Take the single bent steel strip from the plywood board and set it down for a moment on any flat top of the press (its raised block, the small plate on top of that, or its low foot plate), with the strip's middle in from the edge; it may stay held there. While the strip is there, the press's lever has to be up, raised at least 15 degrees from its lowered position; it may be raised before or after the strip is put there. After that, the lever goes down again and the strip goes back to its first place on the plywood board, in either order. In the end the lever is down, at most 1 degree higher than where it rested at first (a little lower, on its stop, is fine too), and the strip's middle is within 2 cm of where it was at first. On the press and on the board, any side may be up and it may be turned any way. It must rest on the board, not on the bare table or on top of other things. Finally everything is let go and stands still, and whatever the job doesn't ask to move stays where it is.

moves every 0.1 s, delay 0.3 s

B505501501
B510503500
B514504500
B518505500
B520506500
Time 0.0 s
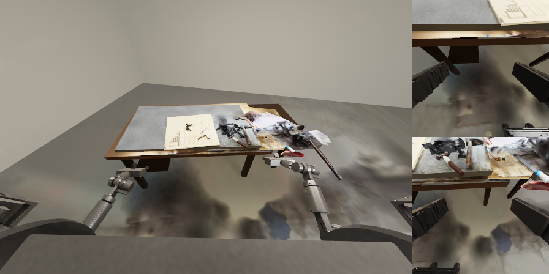C544 R627711406500568573600502499096e631672270 L372724395503567574600497498096e365675258 E500543

B521507500
B521507500
B521507500
B521507500
B521507500
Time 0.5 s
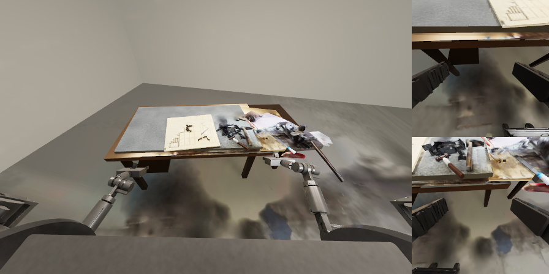C544 R625705411499568573600502499096e629667275 L370718399503567574600497498096e364669262 E500543

B521507500
B521507500
B521507500
B521507500
B521507500
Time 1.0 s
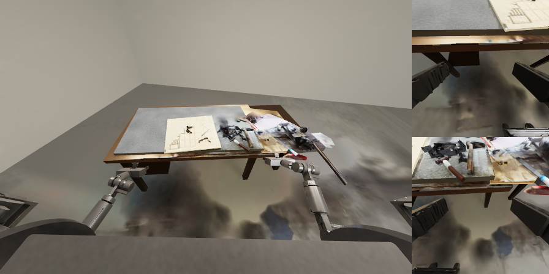C542 R623706410500568573600502499096e627668275 L368719400503567574600497498096e361670262 E500543

B521507500
B521507500
B521507500
B521507500
B521507500
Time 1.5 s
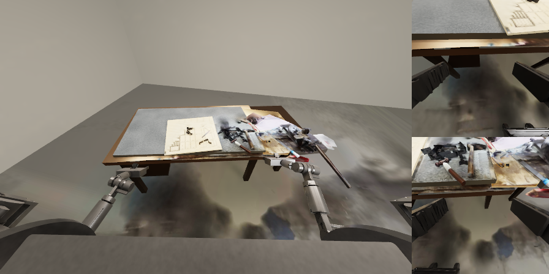C543 R629708405499568573600502499096e633670269 L374721393503567574600497498096e368672256 E500543

B521507500
B521507500
B521507500
B521507500
B521507500
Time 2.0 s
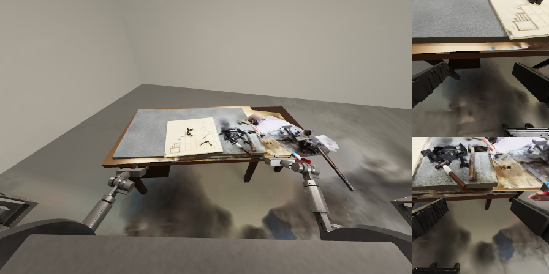C543 R630709413499568573600502500096e635670277 L375722400503567574600497499096e369673262 E500543

B521507500
B521507500
B521507500
B521507500
B521507500
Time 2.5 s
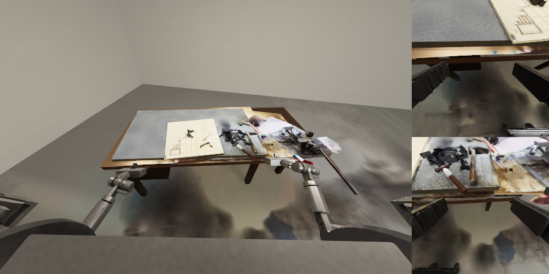C544 R625711415499568573600502500096e629673279 L369724402503567574600497499096e364675265 E500543

B521507500
B521507500
B521507500
B521507500
B521507500
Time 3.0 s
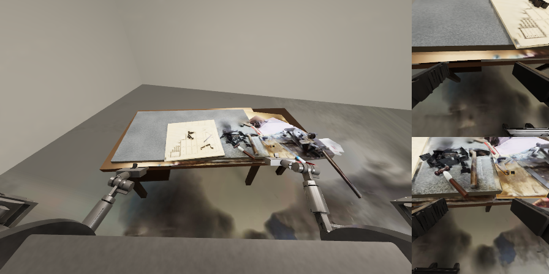C543 R624707410500568573600502499096e628668274 L369720400503567574600497498096e363671263 E500543

B520507500
B520507500
B520507500
B521507500
B521507500
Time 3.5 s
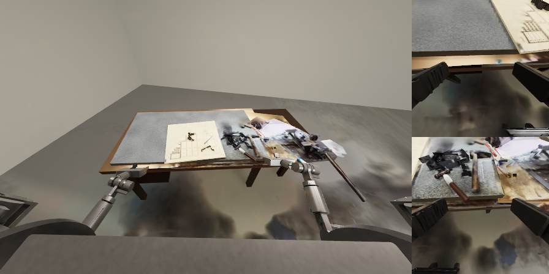C543 R627709409500568573600502498096e630670273 L372722400504567574600497497096e365673263 E500543

B521507500
B521508500
B521508500
B521508500
B521507500
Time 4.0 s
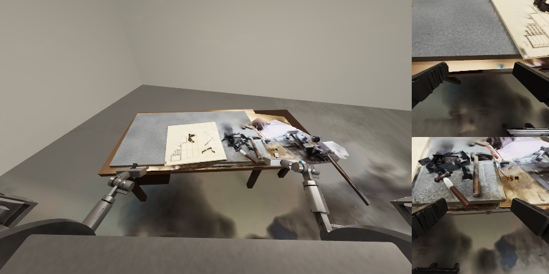C543 R628709412499568573600502500096e633670276 L373721399503567574600497499096e368672261 E500543

B521507500
B521507500
B521507500
B521507500
B521507500
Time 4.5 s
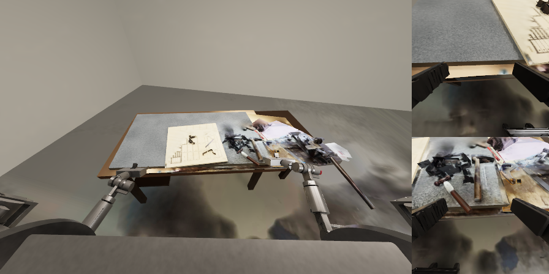C543 R632704410500568573600502498096e634665274 L376716402504567574600497497096e369667264 E500543

B521507500
B521507500
B521507500
B521507500
B521507500
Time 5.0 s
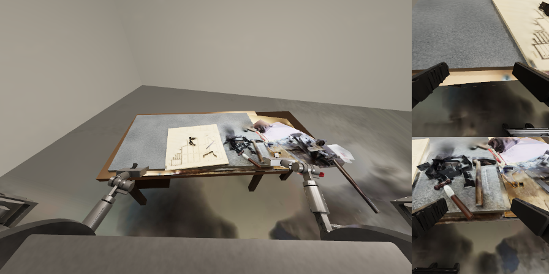C543 R627710412498568573600502501096e634671276 L372722395502567574600497500096e369673258 E500543

B521507500
B521507500
B521507500
B521507500
B521507500
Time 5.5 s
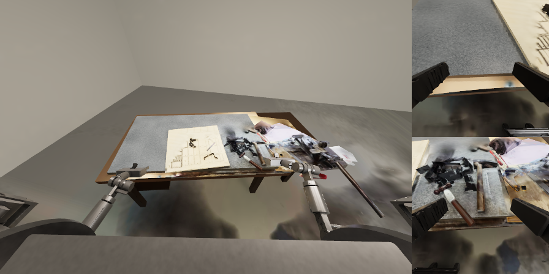C543 R627713415499568573600502500096e632674279 L372726402503567574600497499096e367677264 E500543

B521507500
B521507500
B521507500
B521507500
B521507500
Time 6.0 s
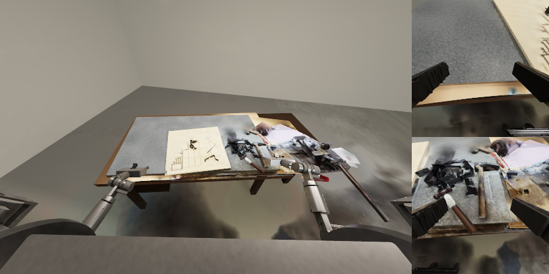C543 R630713407499568573600502500096e635674271 L375726393502567574600497499096e370677255 E500543

B521507500
B521507500
B521507500
B521507500
B521507500
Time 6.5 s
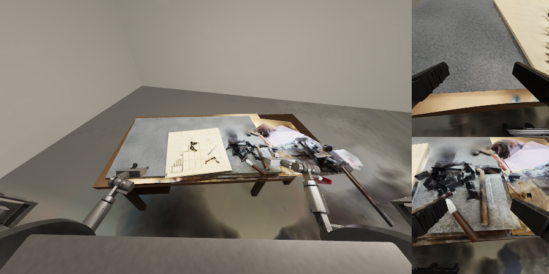C543 R628706411499568573600502499096e633668276 L373719400503567574600497498096e368670262 E500543

B521507500
B521507500
B520507500
B520507500
B520507500
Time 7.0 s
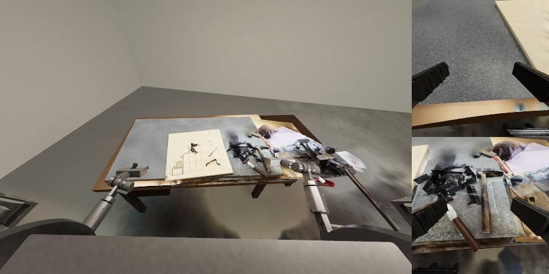C543 R628707413498568573600502501096e634668277 L373719397502567574600497500096e369670260 E500543

B521507500
B521507500
B521507500
B521507500
B521507500
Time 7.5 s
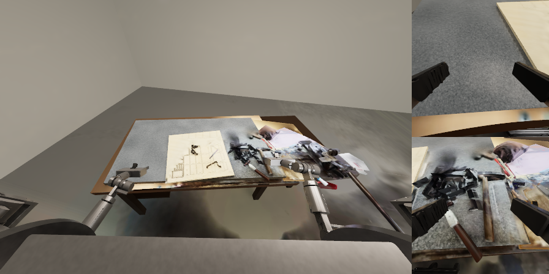C543 R623705412500568573600502499096e627667276 L367718401503567574600497498096e361669264 E500543

B521507500
B521507500
B521507500
B521507500
B521507500
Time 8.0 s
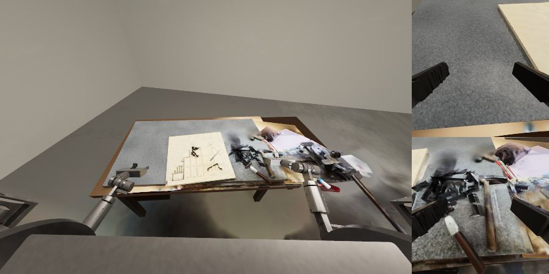C543 R628708416498568573600502500096e634669281 L373721401502567574600497500096e369672264 E500543

B521507500
B521507500
B521507500
B521508500
B521508500
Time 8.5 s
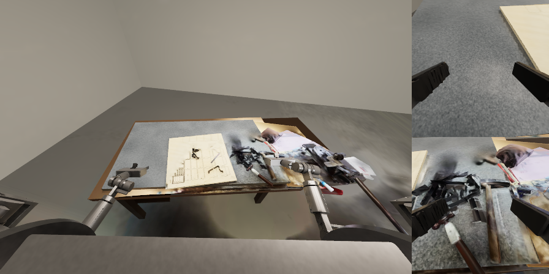C543 R625709411499568573600502499096e630670275 L370721399503567574600497499096e364672261 E500543

B521508500
B521507500
B521507500
B521507500
B521507500
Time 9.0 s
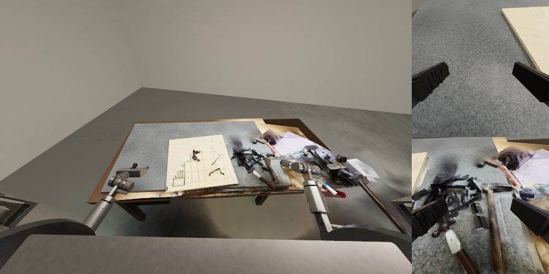C543 R631708413498568573600502501096e637670277 L376721398502567574600497500096e372672260 E500543

B521507500
B521507500
B521507500
B521507500
B521507500
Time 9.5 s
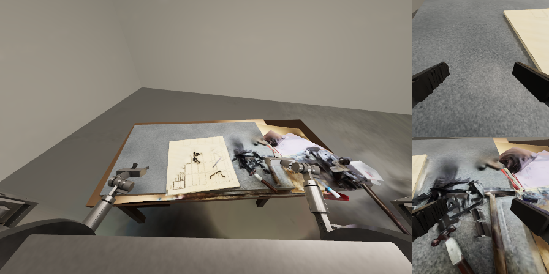C543 R628708409499568573600502499096e633670273 L373721397503567574600497499096e368672259 E500543

B521507500
B521507500
B521507500
B521507500
B521507500
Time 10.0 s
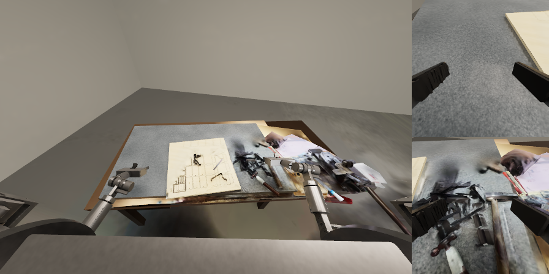C543 R630708409499568573600502500096e636669273 L375721395502567574600497499096e370671257 E500543

B521507500
B521507500
B521507500
B521507500
B520507500
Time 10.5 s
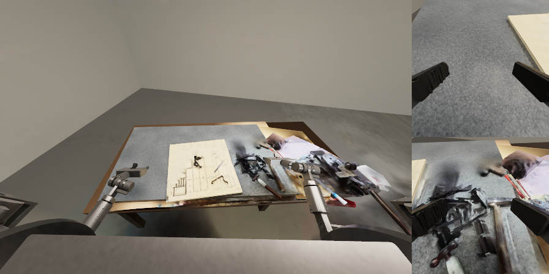C543 R628710411499568573600502500096e633671275 L373723398503567574600497499096e368673260 E500543

B520507500
B520507500
B521507500
B521507500
B521507500
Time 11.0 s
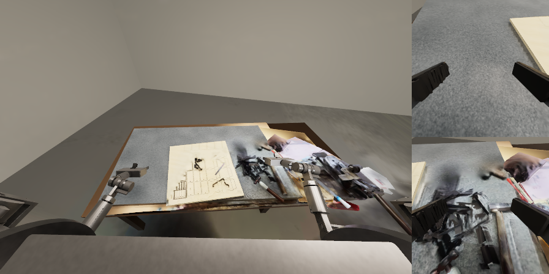C543 R625709408499568573600502499096e630670272 L370722395503567574600497499096e364673257 E500543

B521507500
B521507500
B521507500
B521507500
B521507500
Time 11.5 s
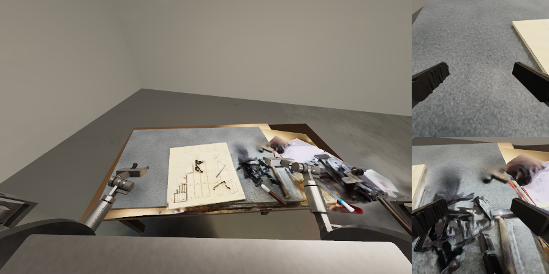C543 R628708412499568573600502499096e632670277 L373721401503567574600497498096e367672264 E500543

B521507500
B521507500
B516506500
B511505500
B507503500
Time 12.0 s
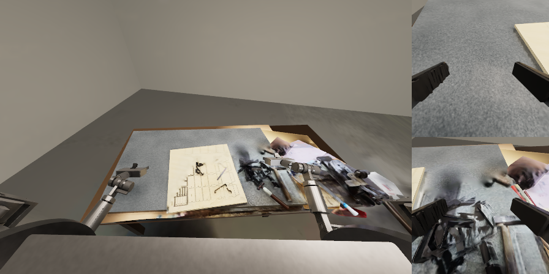C544 R625710408499568573600502500096e630672272 L370723394502567574600497499096e365674256 E500543

hold
hold
hold
R509499491499501498500
R519498482498502496500
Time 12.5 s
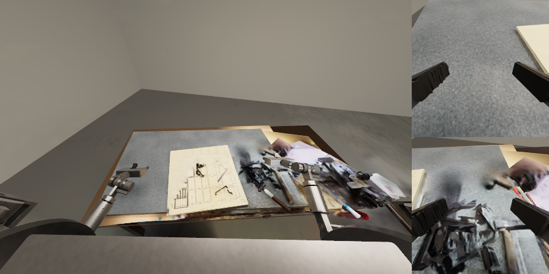C543 R623708416499568573600502500096e629669279 L368721403503567574600497499096e363671265 E500543

R531498470497503494500
R540498461496503492500
R544498457496504491500
R546497455496504491500
R546497455496504491500
R547497455496504491500
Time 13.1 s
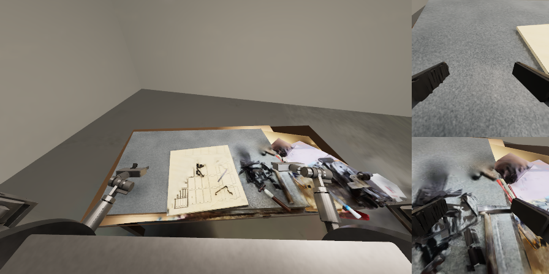C543 R638706401510572569599491495096e635670269 L368721403503567574600497499096e363671265 E500543

R546498454495504491500
R546498454495504491500
R545498454496504491500
R545499453496504490500
R544500452495505490500
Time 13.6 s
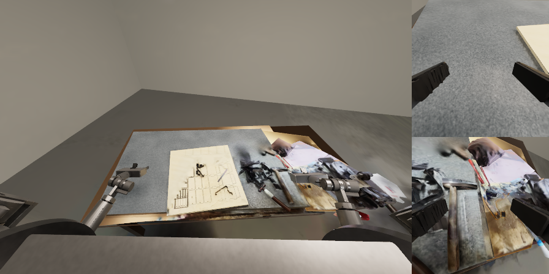C543 R662705376527574561596474490096e646667250 L368721403503567574600497499096e363671265 E500543

R543500451495505491500
R543501451495504491500
R543501451495504491500
R542502450495504491500
R542503449495504490500
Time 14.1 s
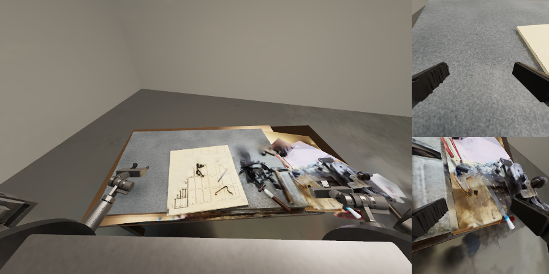C543 R686704350545573552589456485096e655659230 L368721403503567574600497499096e363671265 E500543

R541503449495504490500
R540504449495505491500e505476466
R540505448496505491495e502476468
R539505448496504491495
R538506447495504491500
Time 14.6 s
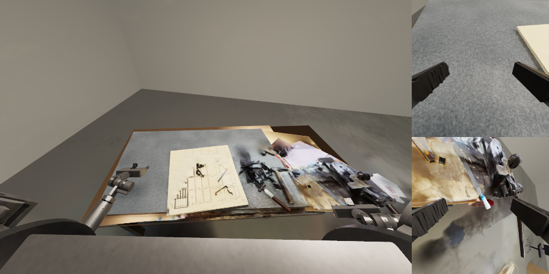C543 R708705323561567542578439483096e658648211 L368721403503567574600497499096e363671265 E500543

R538506448495504491500
R538506447495505491500
R537507446495505491500
R536508447495504491494
R535508447495504491494
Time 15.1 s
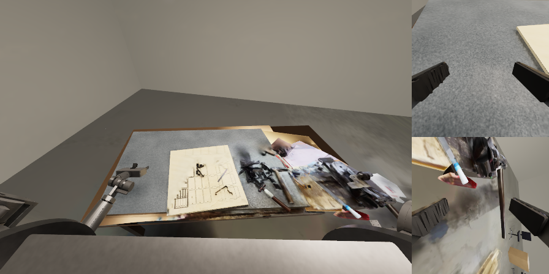C543 R729708295575558531565425483092e655638197 L368721403503567574600497499096e363671265 E500543

R535509446495505491500
R535509446496505491500
R534509446496505491500
R533509446495505491500
R531509450496504492494
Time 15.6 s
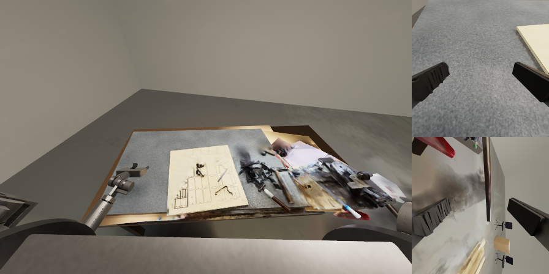C543 R749712267587546520549414486086e647636191 L368721403503567574600497499096e363671265 E500543

R530509454496504492494
R521506466497503494500
R513504478499502497500
R507502489
R502501498e497504504
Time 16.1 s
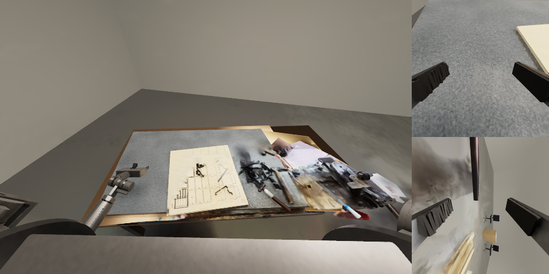C543 R766716240594533510533406491081e640642195 L368721403503567574600497499096e363671265 E500543

Re496504503
hold
hold
hold
R508503506500500500494
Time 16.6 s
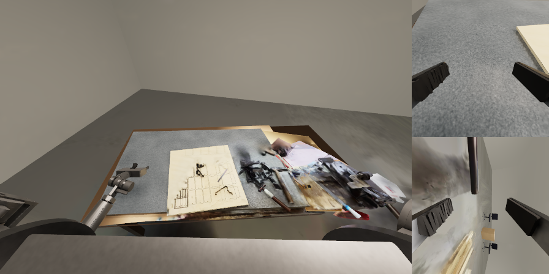C543 R768717236595531509532406491081e639645198 L368721403503567574600497499096e363671265 E500543

R516507512500500500494
R527511520500500499487
R535514526500500500488
R537514525500500500486
R537512521500499499489
R534511515501500500489
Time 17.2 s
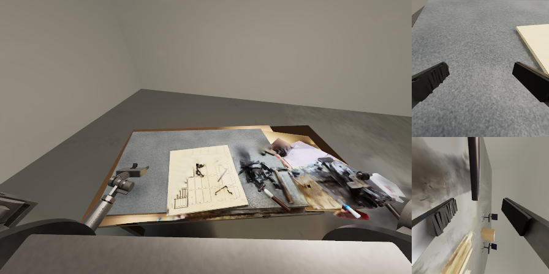C543 R777721241595531508532405492066e646649206 L368721403503567574600497499096e363671265 E500543

R531510511501500500492
R525508507500500500494
R520506505499500500495
R510502503
R502500502
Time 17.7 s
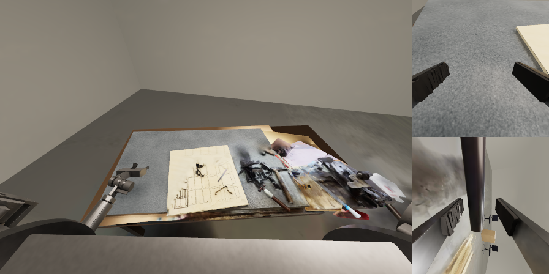C543 R795728249595531509531405491047e663651222 L368721403503567574600497499096e363671265 E500543

hold
hold
R500496500499499500484
R500492499498499500484
R500485497495500500494
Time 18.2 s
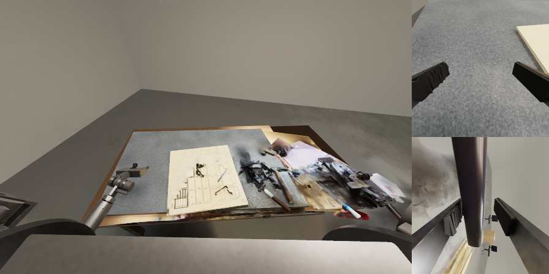C543 R799728250595530508531405492044e668650226 L368721403503567574600497499096e363671265 E500543

R500478497492500500500
R500473497492500499500
R500472498492500499500
R500472500491500499500
R501471501490500499500
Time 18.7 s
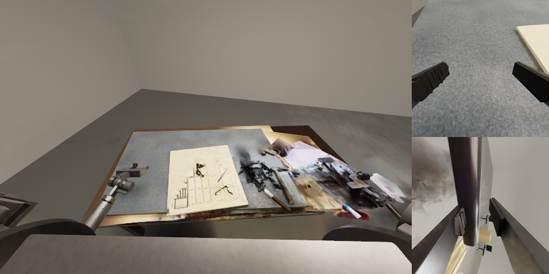C543 R798721250595532507532405501029e664650221 L368721403503567574600497499096e363671265 E500543

R501471503490500499500
R501471504491499499500
R501474505492499499500
R501477505492500499500
R500484504494500499500
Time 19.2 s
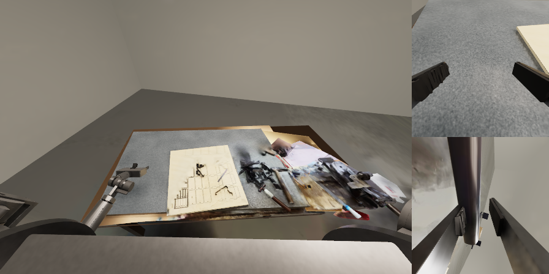C543 R798706250595531501531406517029e667642211 L368721403503567574600497499096e363671265 E500543

R500490503497499499500
R501495502
R501498501
hold
hold
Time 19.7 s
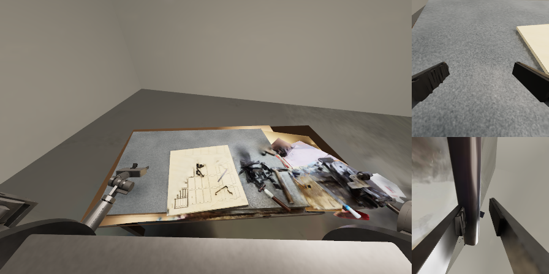C543 R798698251595530498529408527029e670637206 L368721403503567574600497499096e363671265 E500543

R488499499500500500511
R476499498500500500511
R462496506502500503500
R451492516504501505500
R451495531508502509500
R455500544512502512500
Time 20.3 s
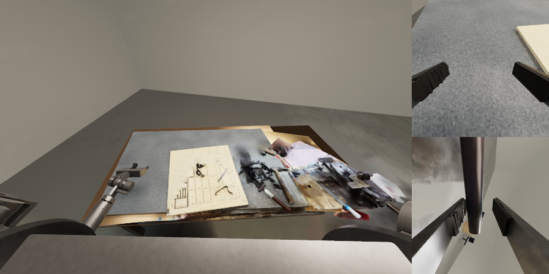C543 R791696252595531498530408526039e667637204 L368721403503567574600497499096e363671265 E500543

R458500548513502513500
R458500549513502513500
R458500550513502513500
R458500549513502513500
R458499549513502513500
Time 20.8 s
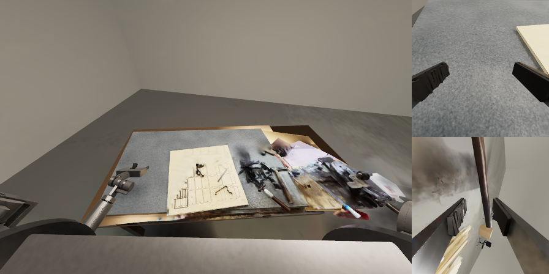C543 R766695272587549502549413507039e662638202 L368721403503567574600497499096e363671265 E500543

R458500550513502513500
R458500550514502513500
R458499550514503513500
R458499549513503513500
R457500549513502513500
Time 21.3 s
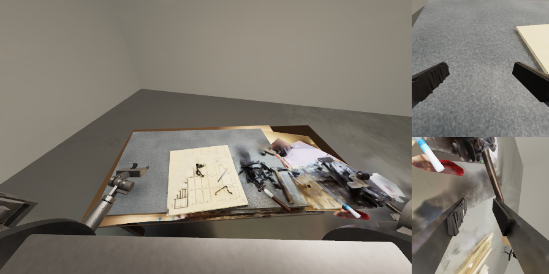C543 R743696299573567513569429484039e662647213 L368721403503567574600497499096e363671265 E500543

R455500547512503512500
R453500546512503513500
R451500544511503513500e486516530
R450501541510504513500e485515530
R449501540510504512500
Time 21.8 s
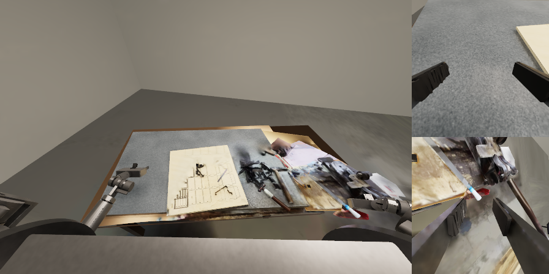C543 R719696325556578527582454466039e656658229 L368721403503567574600497499096e363671265 E500543

R447502538509504512500
R444502535508503513500
R443502532507503512500
R442503529505504512500e473509524
R440503527504504512500e473507523
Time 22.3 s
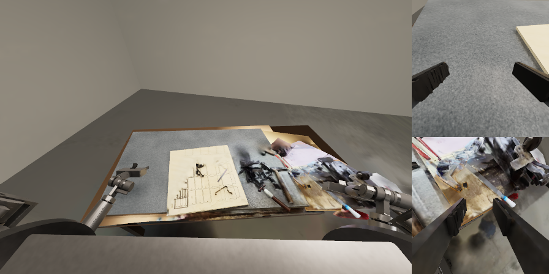C543 R691697347539584539587481454039e645666245 L368721403503567574600497499096e363671265 E500543

R440503523503504511500
R438504520502504511500
R437504516501504510500
R436505513500504510500
R435506510499504509500e465499512
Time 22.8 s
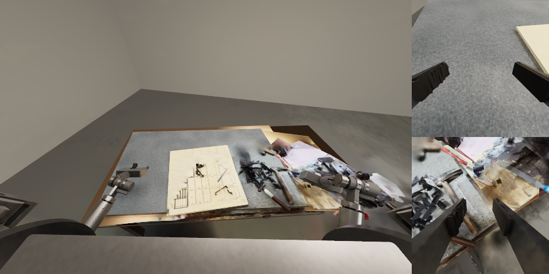C543 R660699361523587543584504446039e628670258 L368721403503567574600497499096e363671265 E500543

R435506508498504508500e466497509
R436506505498504507500
R435506503499504506500
R434507500498504505500
R434508498498505504500
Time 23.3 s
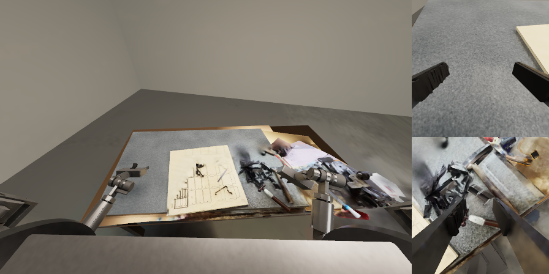C543 R626703367512591540578516439039e607670265 L368721403503567574600497499096e363671265 E500543

R435508496498505503500
R435509494497505502500
R436509492497505501500
R436509490498505500500e478491498
R436510489497505499500e483493501
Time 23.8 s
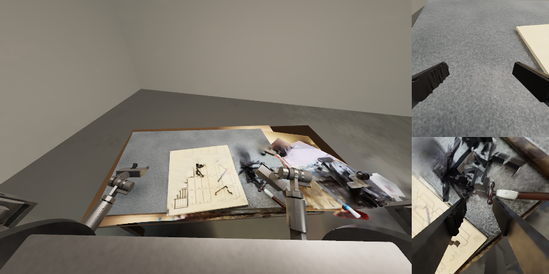C543 R591707367510593536570519431039e585665264 L368721403503567574600497499096e363671265 E500543

R439510488497505498500
R438510486497506497500
R437511484497506497500e479488513
R438510483497505496500e484489519
R442511483496505494500
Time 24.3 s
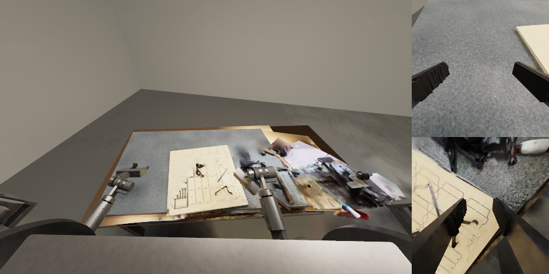C543 R558713361516594529562514423039e570658264 L368721403503567574600497499096e363671265 E500543

R443509483496505495500
R446508483497505496500e477477530
R461506488498504497500e487484529
R476503495499502497500
R488501498
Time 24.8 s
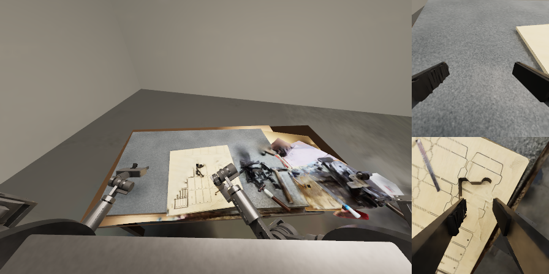C543 R526720351526594520553503415039e557649273 L368721403503567574600497499096e363671265 E500543

R497499500
hold
hold
hold
R505504512
